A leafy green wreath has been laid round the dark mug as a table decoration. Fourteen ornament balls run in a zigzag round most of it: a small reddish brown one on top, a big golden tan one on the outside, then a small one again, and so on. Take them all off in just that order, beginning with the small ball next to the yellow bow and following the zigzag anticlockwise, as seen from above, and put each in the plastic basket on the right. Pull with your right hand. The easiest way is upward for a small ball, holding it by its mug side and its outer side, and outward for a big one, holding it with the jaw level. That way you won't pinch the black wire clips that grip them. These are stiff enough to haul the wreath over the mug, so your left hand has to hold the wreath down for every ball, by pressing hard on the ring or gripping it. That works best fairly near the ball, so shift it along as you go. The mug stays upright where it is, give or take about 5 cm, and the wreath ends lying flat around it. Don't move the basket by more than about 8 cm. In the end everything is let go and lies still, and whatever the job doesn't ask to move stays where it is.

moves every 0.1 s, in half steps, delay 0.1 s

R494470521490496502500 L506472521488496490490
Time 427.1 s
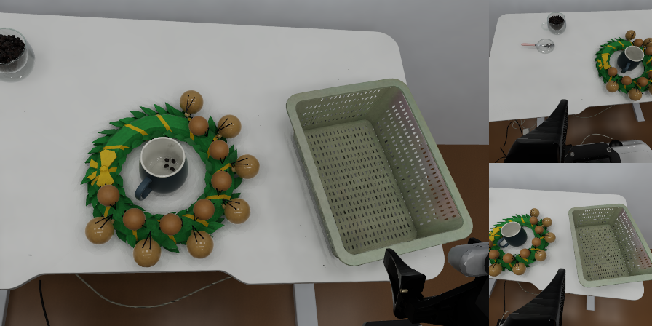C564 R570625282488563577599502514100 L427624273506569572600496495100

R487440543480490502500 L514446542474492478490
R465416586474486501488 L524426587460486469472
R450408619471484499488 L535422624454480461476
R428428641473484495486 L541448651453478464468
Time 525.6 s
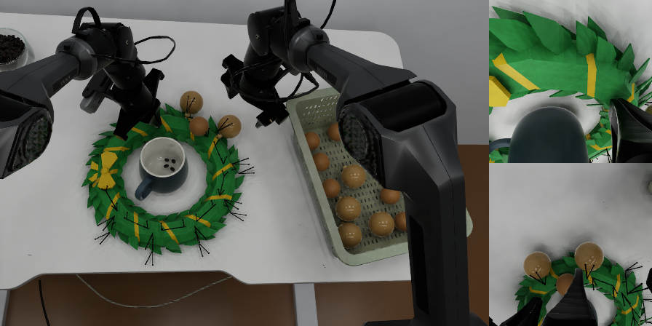C564 R523686361496600509568509427068 L482704363532595503543483589000

R470528503499508494500 L499522492
R492512501499506496500 L499522492
R506502499 L499522492
R508500501 L499522492
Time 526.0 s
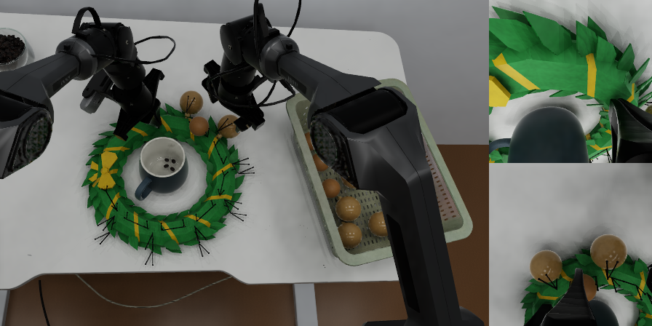C564 R517691362498600509564508424068 L482704363532595503543483589000

R508500501 L497522492
R508500501 L497522492
R508500499 L499522492
R506500499 L499522492
L499522492
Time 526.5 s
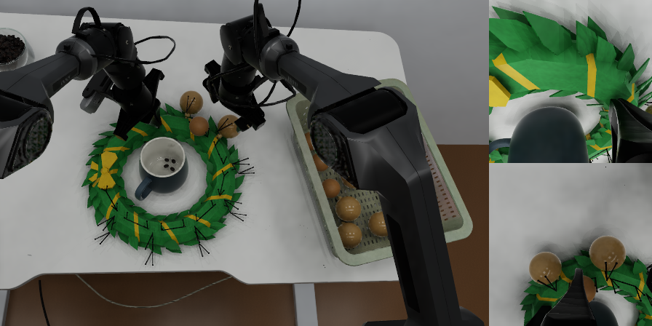C564 R518691362499600509564508424068 L482704363532595503543483589000

L499522492
L499522492
L497522492
L499522492
R504522499 L499522492
R508546499 L499522492
R508570501 L499522492
R507586505 L497522492
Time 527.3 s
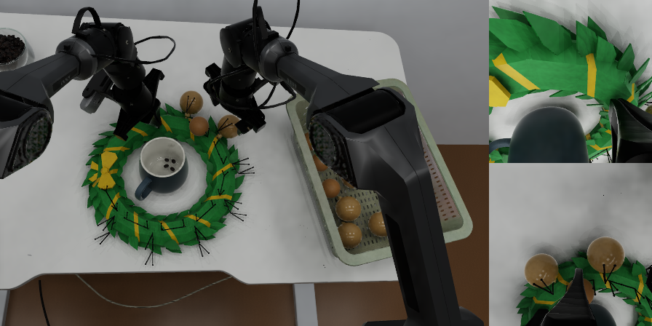C564 R518694361500600508564506423068 L482704363532595503543483589000

R505576507 L494532487
R502560510 L491542481495502505500
R499536514 L488550476491502508500
R497520517 L484558470489502508500
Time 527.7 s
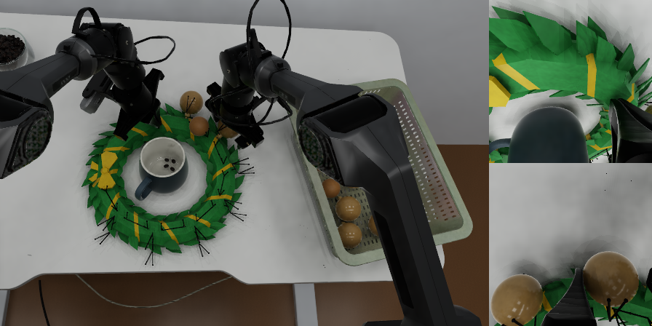C564 R520706360501600506564504423068 L482704363532595503543483589000

R497510515504498501491 L481566465487502508500
R498504513504498501491 L478574459486504511500
R498502511504498501460 L481572461488504510500
R497502509504498501460 L481572461488502510500
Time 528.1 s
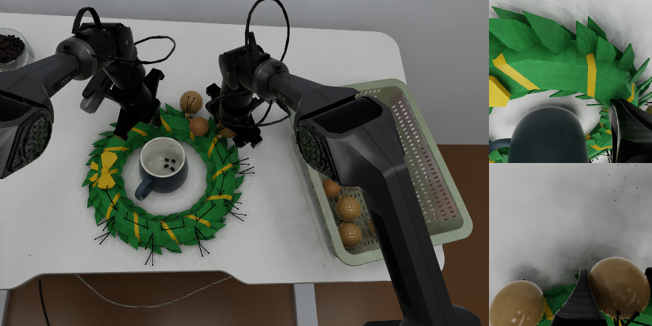C564 R519708362500600508564506423054 L482704363532595503543483589000

R502504502500498500460 L481572461488502510500
R504502501500498500460 L481572461487502508500
R504502501500498500460 L481572461488504510500
R512496508 L481572461488504510500
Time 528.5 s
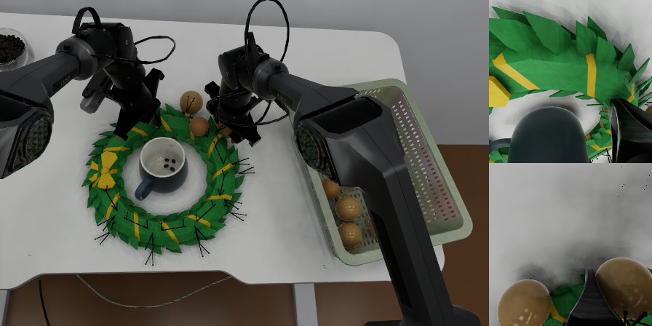C564 R518708362499600509564507424047 L482704363532595503543483589000

R519490515 L481572461488502510500
R533480527 L481572461487502508500
R545470537 L481572461487504508500
R553450537502504498490 L481572461488504510500
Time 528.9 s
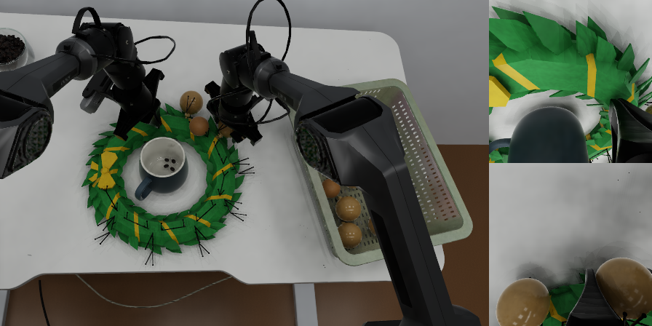C564 R519707363499600508566507425047 L482704363532595503543483589000

R553434533 L481572461488504510500
R541396513501500494490 L484556470491502508500
R533364502504494491490 L490542479493502505500
R548370485503488485490 L496530487496500503500
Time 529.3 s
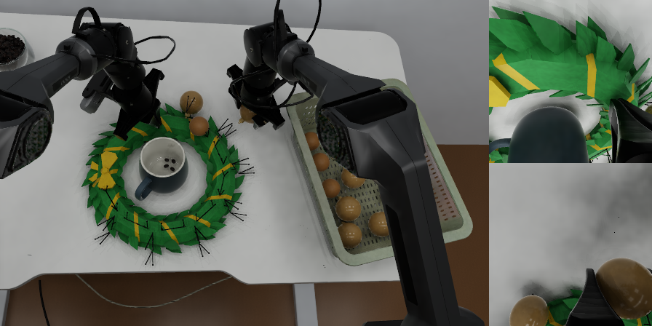C564 R529697367502600508564504424047 L482704363532595503543483589000

R566392474503484481490 L499518494498500502500
R604434457496478478490 L499520494
R637462447492474479490 L499522492
R657488445491470481490 L502506500
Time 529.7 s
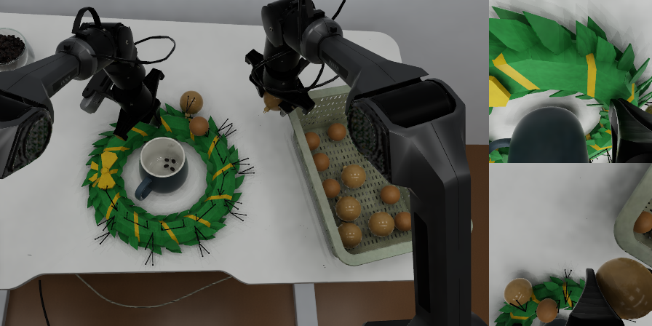C564 R541681363511599507572497431047 L482704363532595503543483589000

R663502448493468485490 L507490507
R659520455496468487490 L505472503
R655532456498468486490 L499454496
R647552461497472484490 L483448487
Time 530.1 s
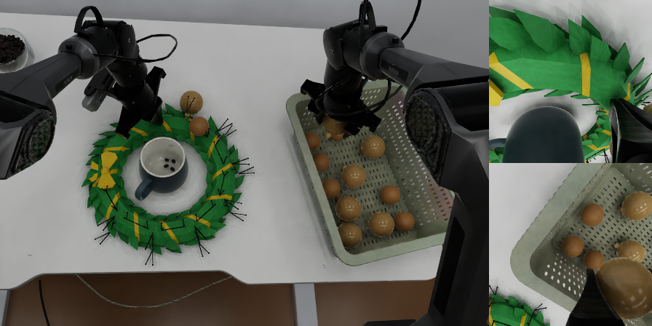C564 R569683352520598502581485444047 L483704363532595502542483589000

R642566466497474482490 L471444483
R615580475497480482490 L446452471
R591594475495486485490 L427458464
R557588480496492491490 L425462469
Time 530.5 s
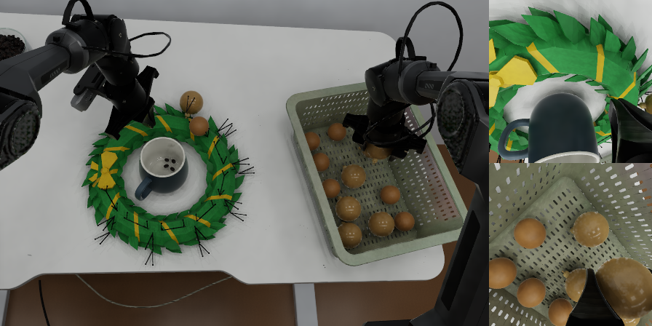C564 R592694346528596502586475456047 L478698358530595500544486589000

R534574486 L435464475
R515544491 L461470489
R502522498 L484478499
R498508498 L499482504
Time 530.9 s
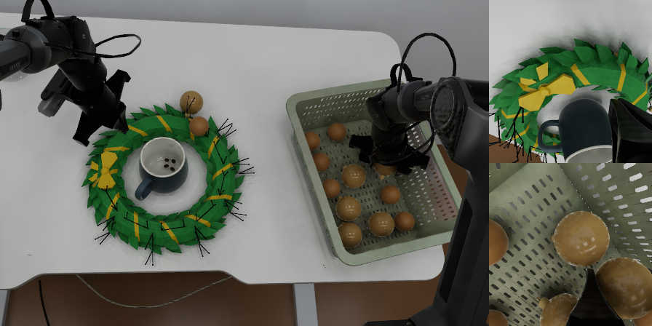C564 R598704343531595501587472459047 L468695354530595500543486589000

R496504499 L503484506
R496504499 L501484506
R495504497 L501484506
R496504499 L501486504
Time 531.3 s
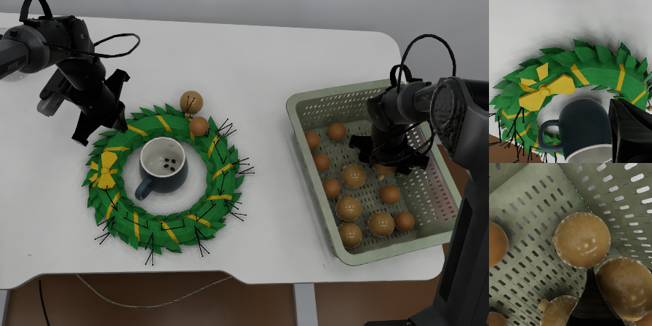C564 R598705344531595502587472459047 L468694354530595501543485589000

R498502498 L501490504
L500494502
hold
hold
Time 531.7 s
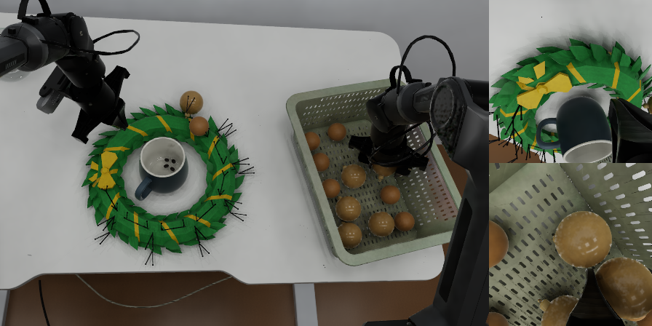C564 R598705343531595502587473458047 L468693355531595502543484589000

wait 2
R498498500500500500514
R498496500498500500512
R486472502498498502510 L498524500
R474448505499494504500 L496548503
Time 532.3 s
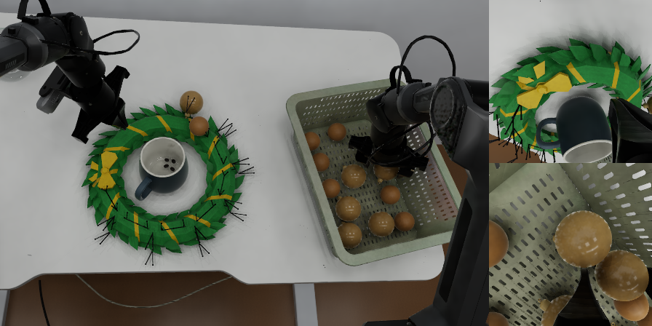C564 R598705343531595502587473458058 L468693355531595502543484589000

R445412512496482511500 L496560503
R422388516493470518500 L497564505
R387390518490452522500 L497552505
R366400522489440526500 L497544505
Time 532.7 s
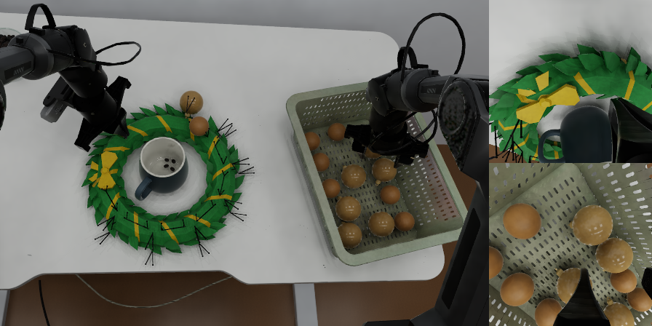C564 R589693344524597502592477468058 L468700353531595500544486589000

R346422528492428524500 L495540497
R337440529494420521500 L492540489
R331460531497416519500 L492532487
R329470531499412518500 L492526489
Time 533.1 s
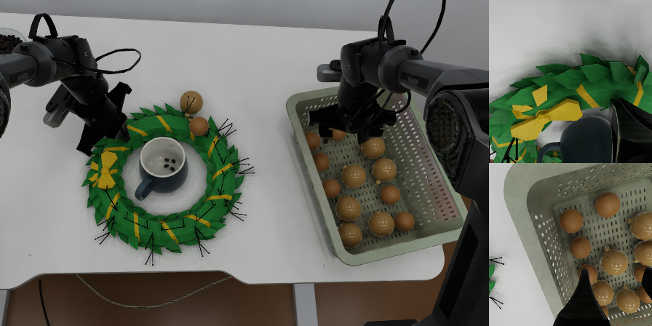C564 R566683348511599503599489506058 L468704354532595502543484589000

R331486531503410516500 L492524489
R332502526502410514500 L494524489
R332518524506414511500 L494524489
R332524526508418509500 L492524489
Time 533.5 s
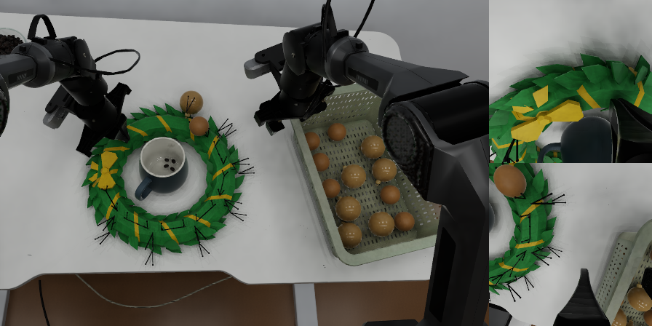C564 R539682353500600507585497553058 L468704354532595502543483589000

R344524526507434507500 L494522491
R354522524507446507500 L494520491
R384516519505464505500 L494520491
R407512515503476504500 L494520491
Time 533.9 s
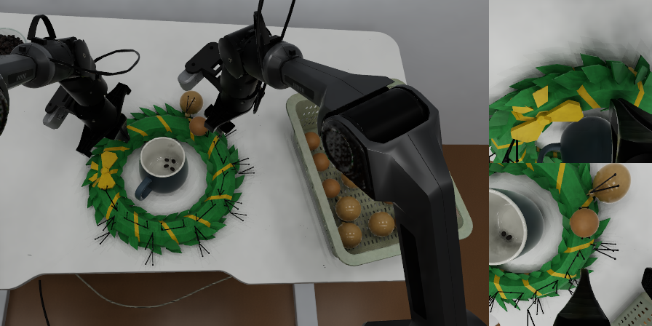C564 R514687357493599509561497579058 L468704354532595503543483589000

R445504508500488502500 L494520491
R472498505 L494520491
R488494502 L494520491
R492492503 L494522491
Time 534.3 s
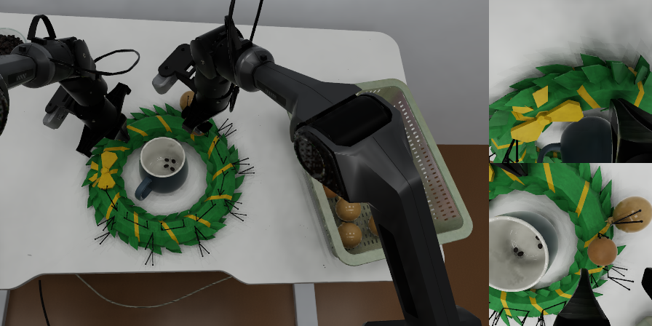C564 R506690358492599509555497583058 L468704354532595503543483589000

R492492503 L494522491
R492490503 L494520491
R492492503 L494520491
R494494501 L494522491
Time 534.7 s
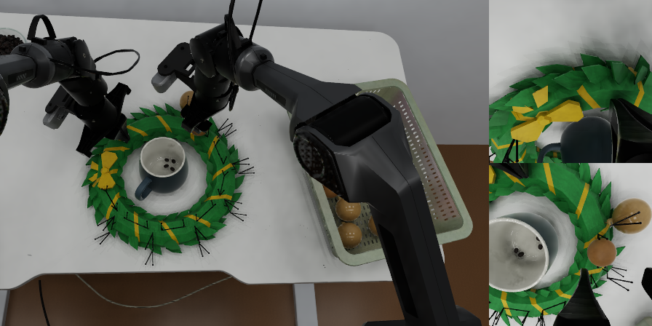C564 R506689359492599509555497584058 L468704354532595503543483589000

R496498501 L494520491
L494520491
L494522491
L494522491
L494520491
R494520501 L494520491
R491540504 L494520491
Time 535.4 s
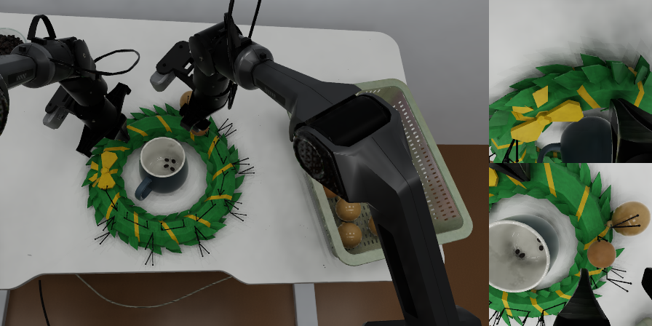C564 R505689359491599509555498584058 L468704354532595503543483589000

R489562506 L494520491
R487574508 L494522491
R488562512 L491528485
R490548512 L491534481495502505500
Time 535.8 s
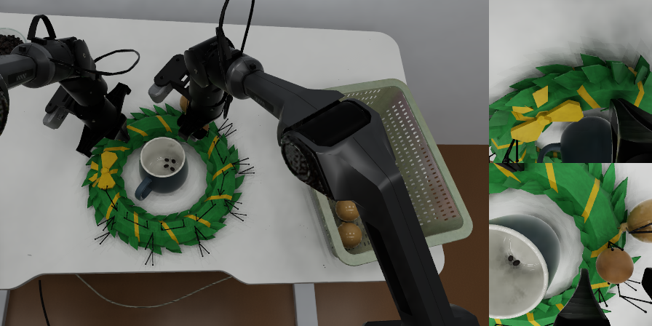C564 R504699358493600506554499584058 L468704354532595503543483589000

R492530512505502503500 L488540476493502505500
R494518511505502503500 L485546472491502506500
R496508509505502503491 L484552468489502506500
R496502509505502503491 L483558464487502506500
